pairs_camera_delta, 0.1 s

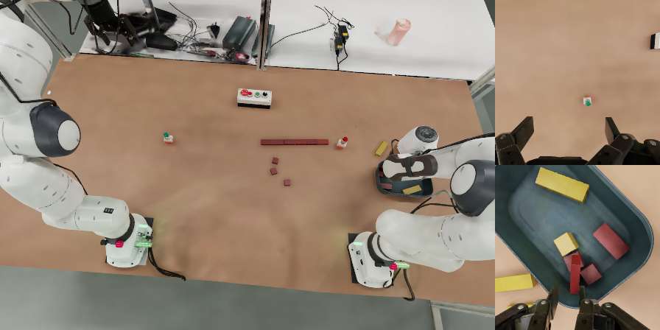R 657 -2 1203, 14 31 94, -74 66 -10, 30. L -456 -434 929, 6 40 92, 99 7 -10, 88. Camera 1178, 2 -39 -92

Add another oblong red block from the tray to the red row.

R: position x=+0 y=+9 z=+7 rotation rx=+1.3 ry=+2.4 rz=+3.3 grip=+1
